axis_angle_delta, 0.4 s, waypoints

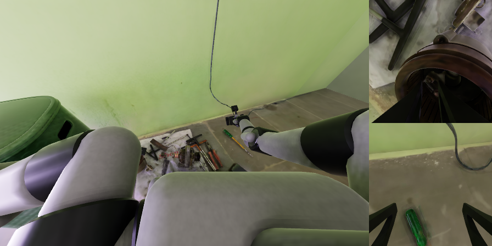R 688 -339 154, 73 -13 -67, 3 -98 22, 89. L 390 393 97, 14 -9 -99, -99 3 -14, 21. Base. Camera 61 61 750, 70 0 -71, 0 -100 0

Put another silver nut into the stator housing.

right position: 0.1 0.0 0.1; rotation: -0.76 0.61 0.24 0.2
left position: 0.9 -1.6 5.8; rotation: 0.62 0.52 0.59 1.9; gripper: 2.0
base: 0.0 0.0 -0.1
